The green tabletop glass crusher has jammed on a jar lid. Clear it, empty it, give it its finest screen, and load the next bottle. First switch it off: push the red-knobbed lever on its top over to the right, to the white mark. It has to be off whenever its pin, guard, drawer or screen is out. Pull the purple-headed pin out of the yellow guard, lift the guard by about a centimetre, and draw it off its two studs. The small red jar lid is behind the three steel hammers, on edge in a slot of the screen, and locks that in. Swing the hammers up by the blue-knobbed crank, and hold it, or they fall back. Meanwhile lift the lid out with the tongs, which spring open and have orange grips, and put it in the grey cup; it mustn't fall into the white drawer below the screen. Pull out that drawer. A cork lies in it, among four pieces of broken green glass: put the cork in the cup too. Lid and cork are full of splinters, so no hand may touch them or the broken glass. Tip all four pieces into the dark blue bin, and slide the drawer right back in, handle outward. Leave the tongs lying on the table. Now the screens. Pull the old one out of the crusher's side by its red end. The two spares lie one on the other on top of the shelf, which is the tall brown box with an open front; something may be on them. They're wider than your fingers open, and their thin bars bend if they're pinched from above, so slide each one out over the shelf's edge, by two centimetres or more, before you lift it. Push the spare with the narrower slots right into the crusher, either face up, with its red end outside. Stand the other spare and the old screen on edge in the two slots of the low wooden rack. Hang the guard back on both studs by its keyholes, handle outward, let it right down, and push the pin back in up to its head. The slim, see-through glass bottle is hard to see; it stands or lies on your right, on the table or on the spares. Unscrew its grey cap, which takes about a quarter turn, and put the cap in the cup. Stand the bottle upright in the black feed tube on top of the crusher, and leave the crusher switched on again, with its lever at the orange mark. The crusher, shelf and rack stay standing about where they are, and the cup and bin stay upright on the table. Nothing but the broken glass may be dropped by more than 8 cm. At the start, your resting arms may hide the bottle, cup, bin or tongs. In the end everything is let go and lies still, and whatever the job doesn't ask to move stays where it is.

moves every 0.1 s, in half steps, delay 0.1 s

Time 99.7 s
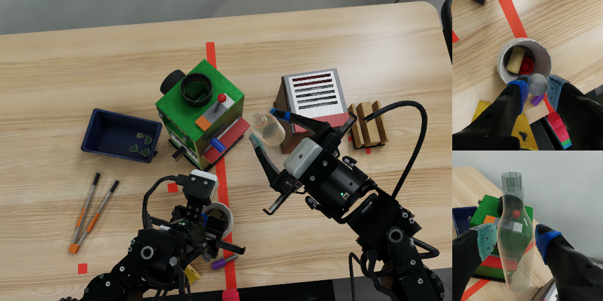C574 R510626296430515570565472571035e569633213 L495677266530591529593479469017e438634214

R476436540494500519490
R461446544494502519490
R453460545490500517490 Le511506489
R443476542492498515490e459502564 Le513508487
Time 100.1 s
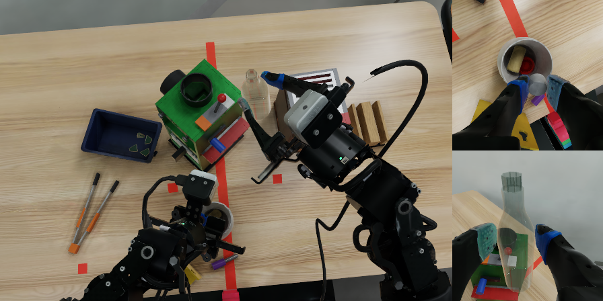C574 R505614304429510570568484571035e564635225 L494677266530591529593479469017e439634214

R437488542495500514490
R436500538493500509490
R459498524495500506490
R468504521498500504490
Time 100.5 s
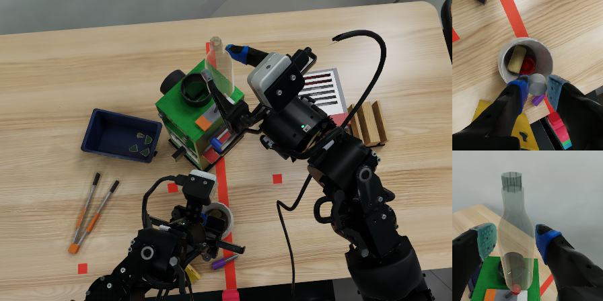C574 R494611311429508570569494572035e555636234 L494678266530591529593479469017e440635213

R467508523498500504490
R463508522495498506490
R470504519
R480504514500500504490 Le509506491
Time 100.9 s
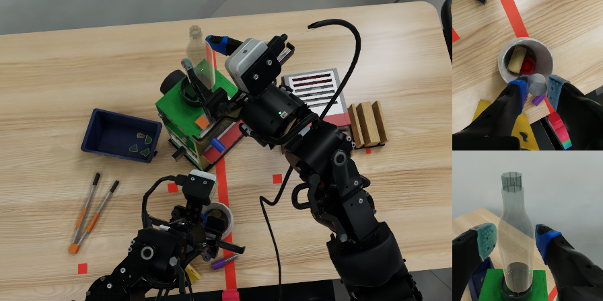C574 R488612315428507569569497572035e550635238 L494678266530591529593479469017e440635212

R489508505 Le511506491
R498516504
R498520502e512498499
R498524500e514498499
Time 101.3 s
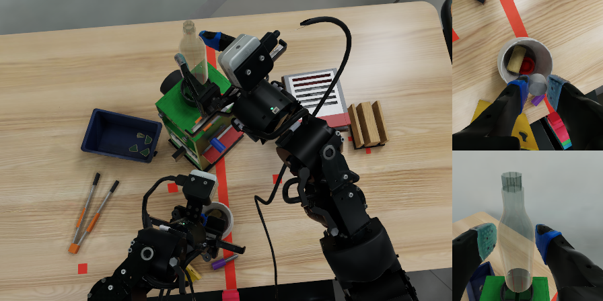C574 R486613317428505569569498572035e549635239 L494678266530591529593479469017e441636211

R500524500
R500520502
R500518502
R500512500
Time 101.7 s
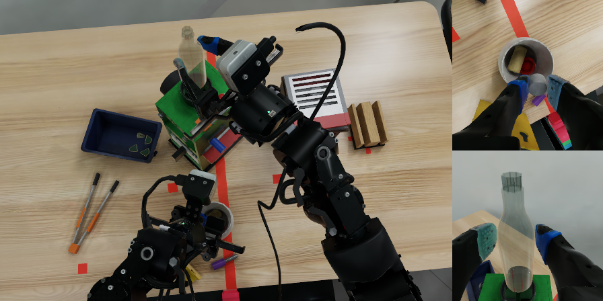C574 R486615317428505569569498572035e550635238 L494678266530591529593479469017e441636211

R500508498
R500506500
R500506500
R500506500
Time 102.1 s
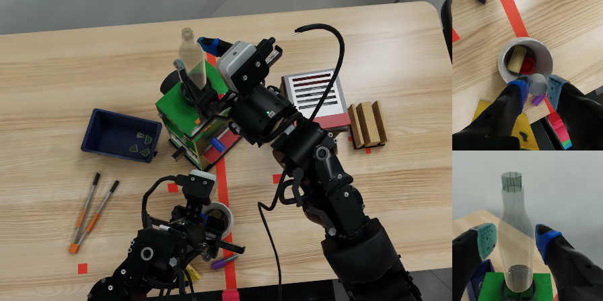C574 R485616317428505569569499572035e550635238 L494678266530591529593479469017e441636211

R502504500
R502504500
hold
hold
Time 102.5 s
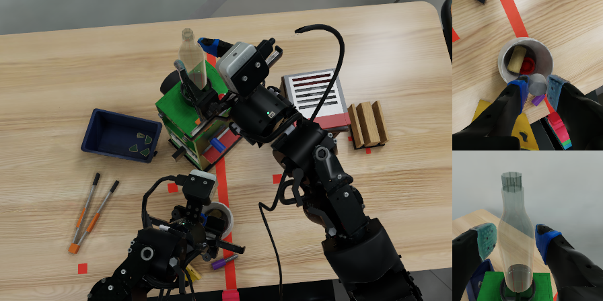C574 R486617317428506569569498572035e550635238 L494678266530591529593479469017e442636211

hold
R500510498 L503518506
R502516496 L507534511
R502516496500500502490 L507532509
R500512496 L506526505500500500490
R500512498 L506524505
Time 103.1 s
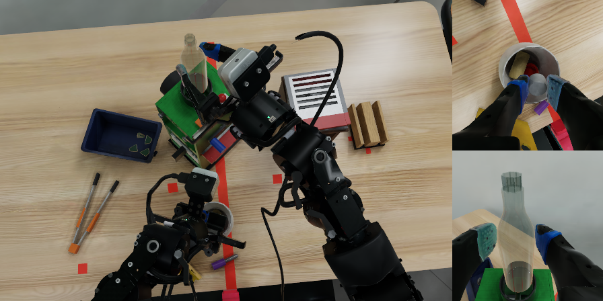C574 R486619316428505570570499572035e551636237 L495682268530591529593479470017e443637212

R498512498 L504522502
R500510500 L504520500
R500508500 L504516502
R500510500 L504510500
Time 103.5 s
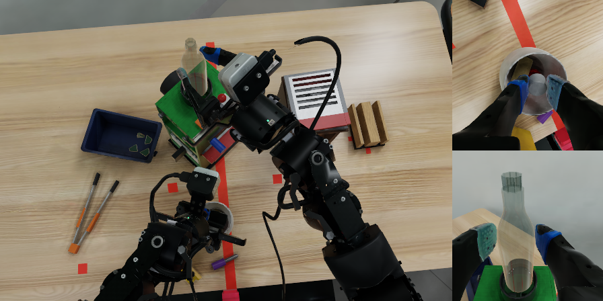C574 R486621316428504569570499572035e551636236 L495686269529591530593480470017e444637212

R500514500 L502502498
R498516498 L504498498
R498512498
R498504500 L502500498502500500514
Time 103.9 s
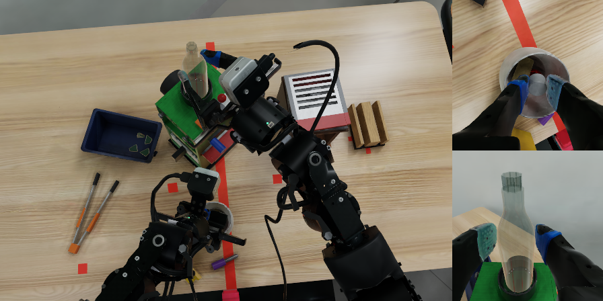C574 R486623316428504570570499572035e551636235 L495687269529591530593480470017e445637212

L502500500502500500508
L500500500500500500506
hold
hold
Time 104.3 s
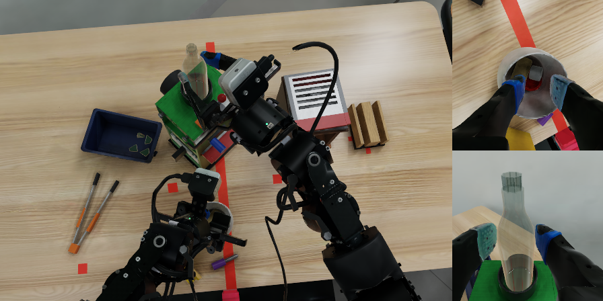C574 R486624316428505570570499572035e551636235 L495687269529591530593480470025e445637212

hold
hold
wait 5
R500514500500484500490 L496478496
R498530500500468500490 L493456491
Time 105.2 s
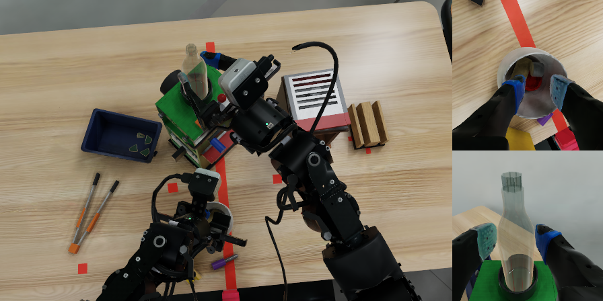C574 R486624316427504568568499574035e552636236 L495687268529591529593480470025e444637211

R502546502498466498490 L482446484
R502550504498470498490 L472448477
R502544504498482498490 L463464470
R504538504496494498490e518484518 L467478466
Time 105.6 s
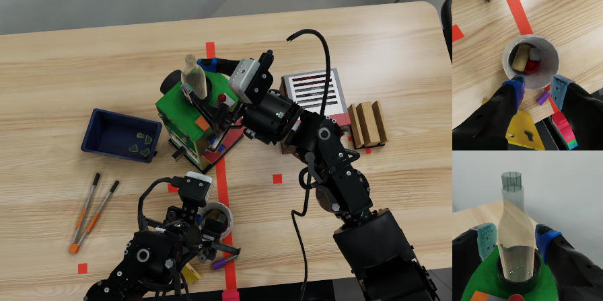C574 R485631315414504551551498586035e554633240 L492679265529591530593480469025e440635210

R500528500e521486514 L469488471
R502520502 L480490482
R502512502500500498525 L483492486
R502504502500500500525 L485492486
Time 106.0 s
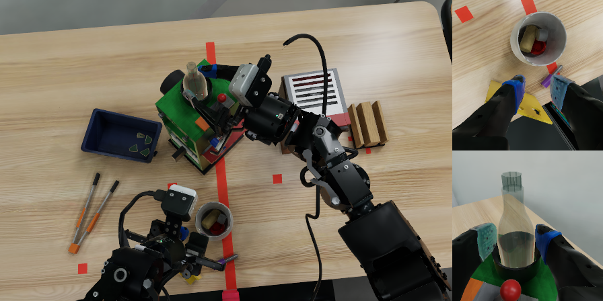C574 R485636315412506548548499588035e557631243 L487676260529591529593480470025e434632205

R502502502500500500522 L485494488e494494477
R502506500498500498505e515488510 L487494491e498494480
R502506500e519486510 L489496491
R502506500 L489496489
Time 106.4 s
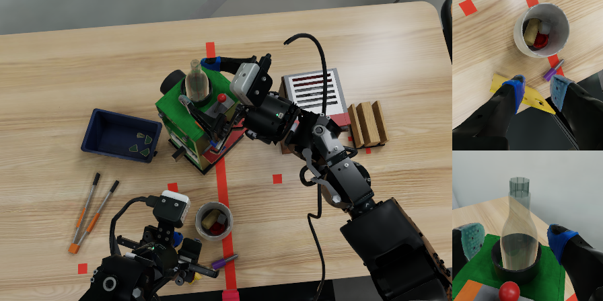C574 R485636316412505547547499588059e558630243 L484674257530591529593479470025e433630201

L487494491
L491496493
L496498498
hold
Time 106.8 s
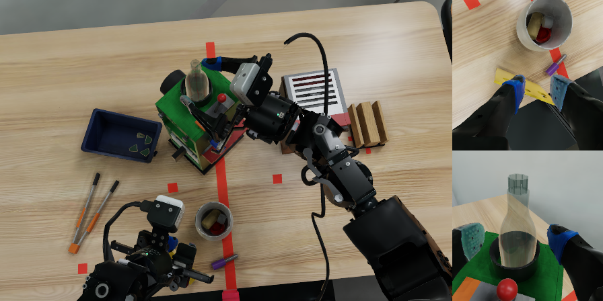C574 R485637316412506547547498588059e559630244 L483674255529591529593480470025e431629199

hold
hold
hold
hold
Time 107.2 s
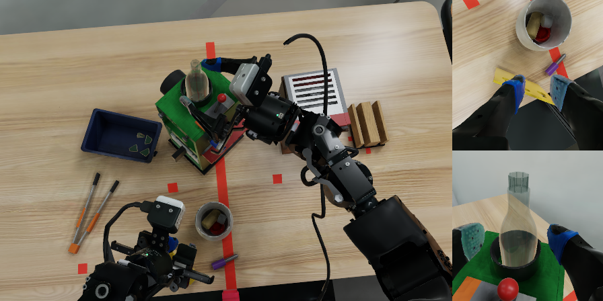C574 R485637316412506547548499588059e559629244 L483674255530591529593479470025e431629199

hold
R526496487 L493496505512508505500
R551490471 L489490511523516512500
R541496476 L493494505515512510500
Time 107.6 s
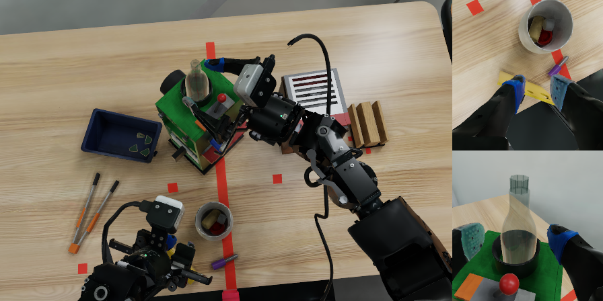C574 R486636315412506547547498588059e561629244 L482673256529590532593482468025e431628199

R541494474 L500496500512512505500
R548486467e555480472 L496496504515514508500
R568488463500502498500e570468465 L494494503517516510500
R539494474 L500498500509510507500
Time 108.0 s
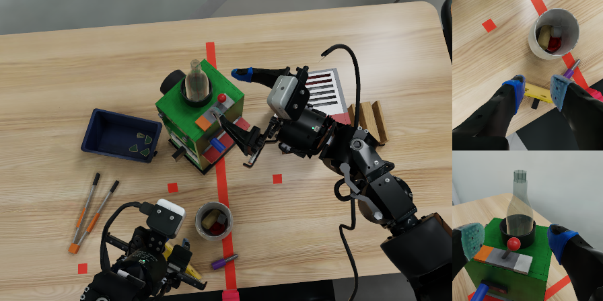C574 R498633310413506548548498587059e571627237 L480671259526587542590495456025e428626198

R521506470509502491500 L498496502513512509500
R523506468518504484500 L493492507523518512500
R528514467523508476500 L489490507527522515500
R519512474527510475500 L489492505527522515500
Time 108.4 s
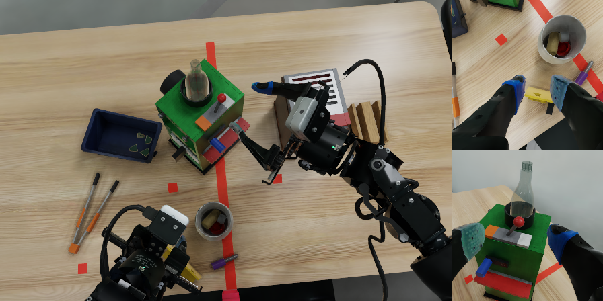C574 R505635304415509552550487585059e579623232 L478670261523582552585509448025e426623197

R509514475527508475500 L491490505527522515500
R509516475525508474500 L491492505525522515500
R508518477525510474500 L491492505525522515500
R506522477525510474500 L489494507526522517500
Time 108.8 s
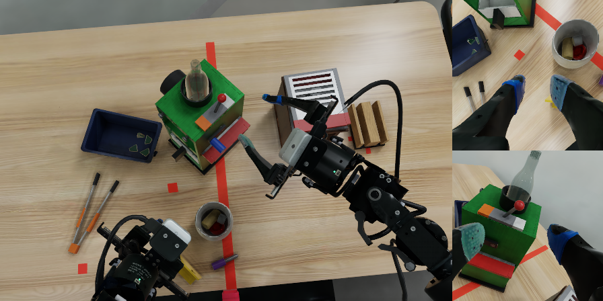C574 R508637301421513560552461576059e582621227 L476667263524573564574529439025e422618196

R504528476525508474469 L487496505526522517500
R504530478523508474469 L485498505524522517500
R504532480523510474480 L485496505524520517500
R502534482523510474500 L485496508526520517500
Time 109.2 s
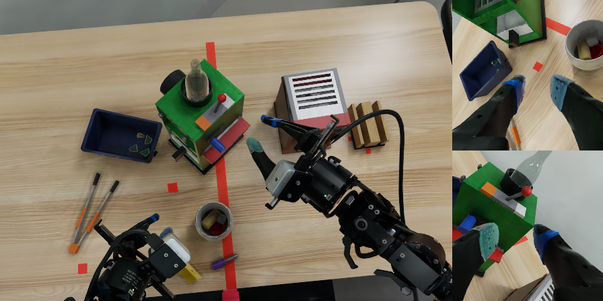C574 R509641298429515568547438563031e583621224 L474664265528561574559549436025e419614195

R498538484523510474500 L485496507526520517500
R495538487523510476500 L483498508526520517500
R495544489523510476500 L485496508526520517500
R497548492523510474500 L483496508526520517500
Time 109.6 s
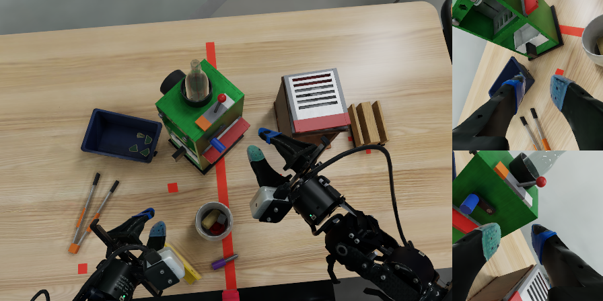C574 R509647296436513576538420546028e581623222 L472661268534549581543568441025e417610196

R495552493523510474500 L483496508526520517500
R492552495523512474500 L483498508526520517500
R490554495521512474500 L483496508526520517500
R490556497521512474500 L483494510526520517500
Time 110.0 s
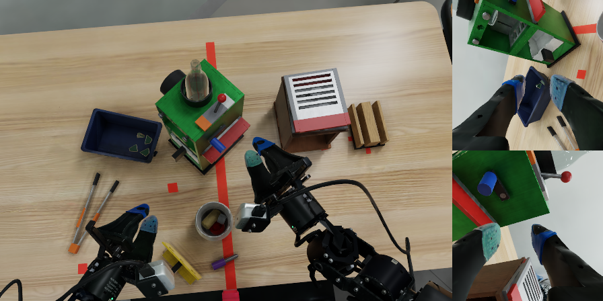C574 R508655295444509582525407527028e576628221 L470659269542537583527583450025e415608196

R492554499521510476500 L482492514527518515500e502502496
R492548499518508480500 L485494512523514512500e505506494
R494536501514508483500e459524488 L485496510519508510500
R496522502507506491500e469518485 L491500505509506507500
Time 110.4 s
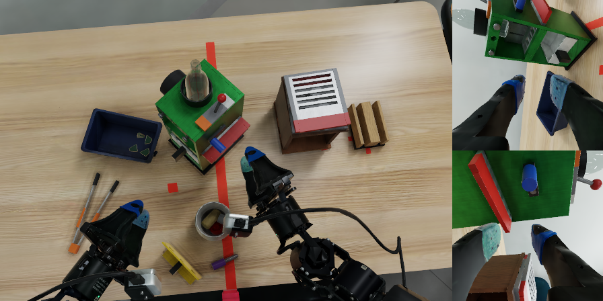C574 R506664295450504586511401511028e569633220 L468658271549527583512592462025e415607196

R500518502505506494500 L493498505508504505500
R500520502507504493500 L495496508510506505500
R498520502507504491500 L493494509512506505500
R498518502507504491500 L491494509512504505500
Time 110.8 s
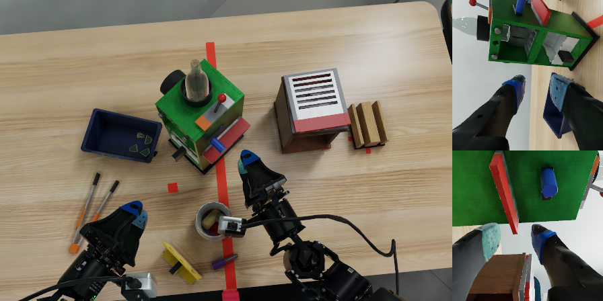C574 R506667295452503588505400506028e564636219 L467658271552525581508594466025e415607196

R498516504509504493500 L493494509512504505500e507510493
R496516504509506493500e472510497 L493494509512504505500e507510491
R496512502505504494500e480508496 L493500505506502503500
R500506502 L496504500
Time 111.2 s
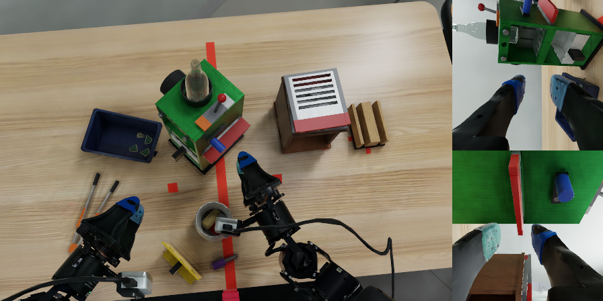C574 R504670295454500589500400500028e561637219 L466656272555521581503596473025e416608196

R504504500
hold
hold
hold
hold
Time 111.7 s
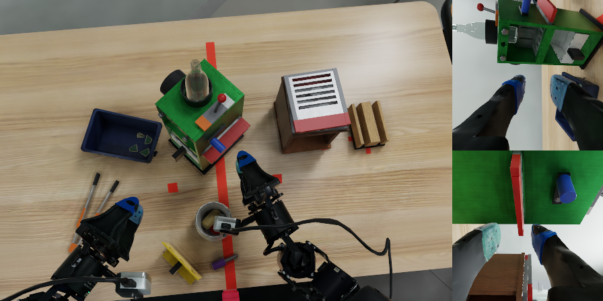C574 R505670296455500589500400500028e560637219 L466656272555520581503596474025e416608196

hold
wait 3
R489498511
R482498522500502500500
R477494526
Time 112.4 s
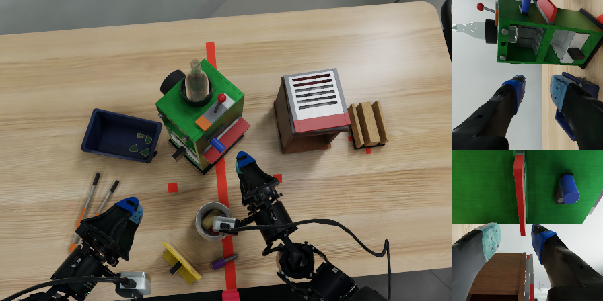C574 R504671296455500589500400500028e559638219 L466656272555520581503596474025e416609196

R486494521
R488498515
R488498515
R486496515
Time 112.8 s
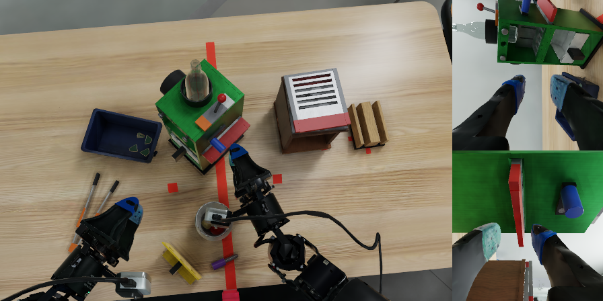C574 R501670299456500590500400500028e556638222 L466656272555520581503596474025e416609196

R486496515
R486498515
R486498515
R489498509
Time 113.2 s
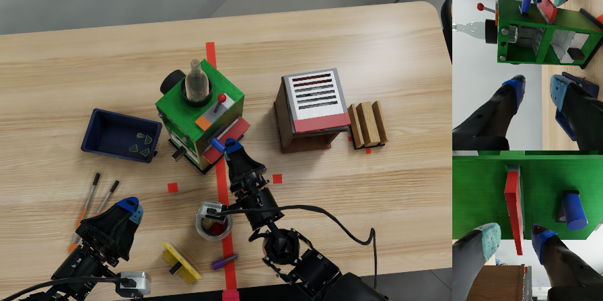C574 R499670301457500590500400500028e554639223 L466656272555520581503596474025e416609196

R493498505500500498472
R496500502500500498472
R496498502500498500485e505498511
R496500502500498500495e505498511
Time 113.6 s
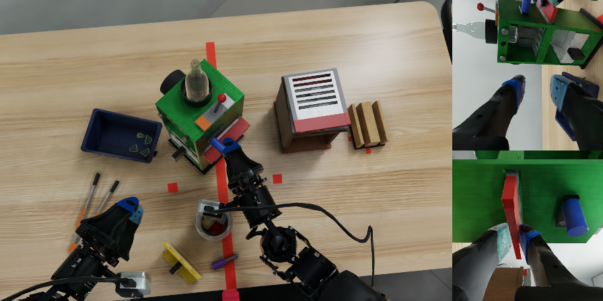C574 R499670302457499590500400499006e553639224 L466656272555520581503596474025e416609196

R496498504500498498495
R500500504500500498495
hold
hold
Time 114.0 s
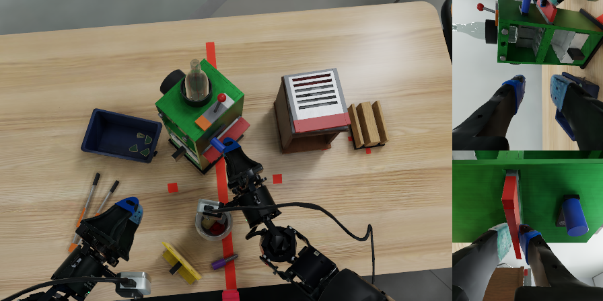C574 R498670303457499590500400499006e553639225 L466656272555520581503596474025e416609196

hold
hold
hold
R520502482
R540502464
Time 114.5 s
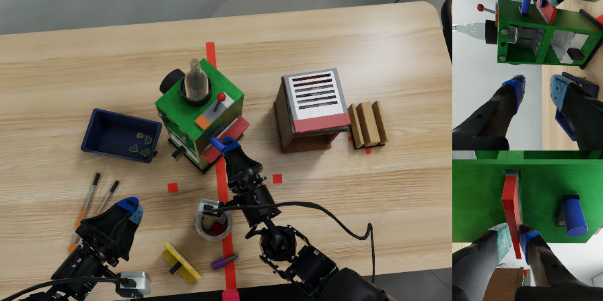C574 R498670303457500590499400499006e554638224 L466656272555520581503596474025e416609196

R558504446
R562504442
R549504451
R549500451496500498494
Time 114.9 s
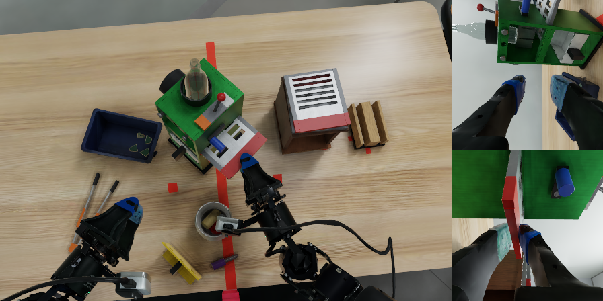C574 R507670294456500590499400499006e562636219 L466656272555520581503596474025e416609196

R554496445492500495495
R549496453492502495494
R535500455487508509495
R523492454483512526495
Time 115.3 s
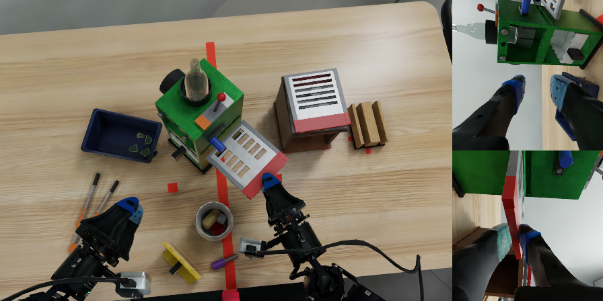C574 R516671286456507590495400505006e571632212 L466656272555520581503596474025e416609196

R519492450478512534495
R523494452479512532495e510482447
R523494454481514532495e504482444
R528494459480518534495
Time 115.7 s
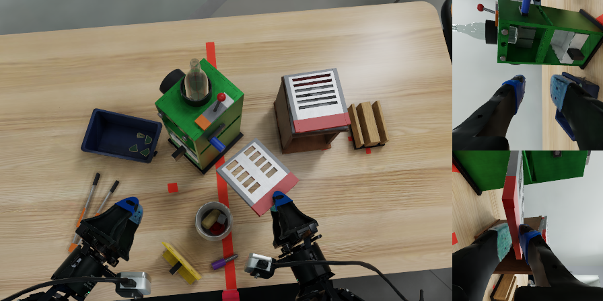C574 R520671278461512591512402518006e574629206 L466656272555520581503596474025e416609196

R530492463482518534495
R532490467485516533495
R537492472485516533495e503478454
R540492478485518533495
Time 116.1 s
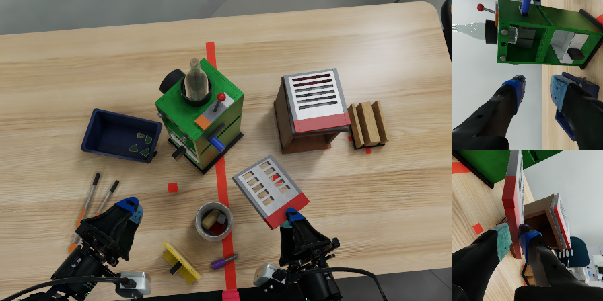C574 R525671271468518593535411530006e575626199 L466656272555520581503596474025e416609196

R544494484485520533495
R544490486487518531495
R551490493489518529495e501478468
R552492499489518531495e496480463
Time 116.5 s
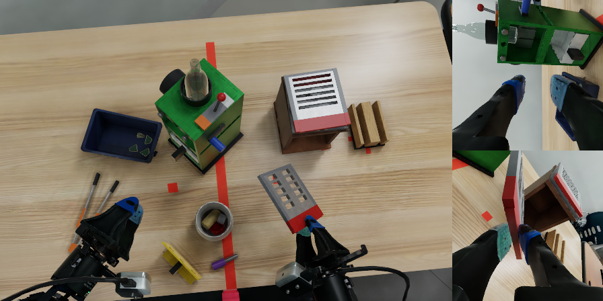C574 R534671268474525593560428536006e577621194 L466656272555520581503596474025e416609196

R560494506489522531495
R561494508491520531495
R565494515491518531495
R572496520491518529495e502486484
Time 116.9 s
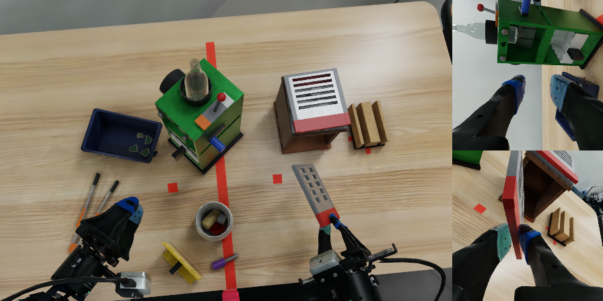C574 R544672269480529594579449533006e578618190 L466656272555520581503596474025e416609196

R576496524493518525495e499490488
R582498525493520527495
R559498516496512518495
R558496520499510514495
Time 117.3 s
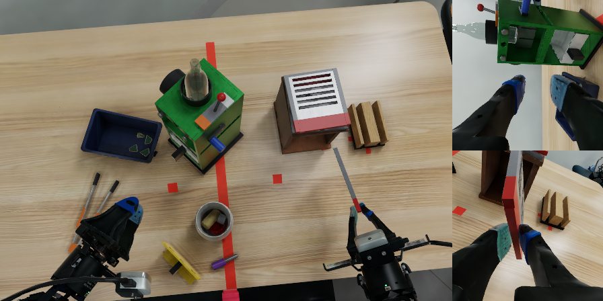C574 R557672274484532593591468526006e579616190 L466656272555520581503596474025e416609196

R564500525496512520495
R573498532498514518495
R568494541500510516495
R563496549500510516495
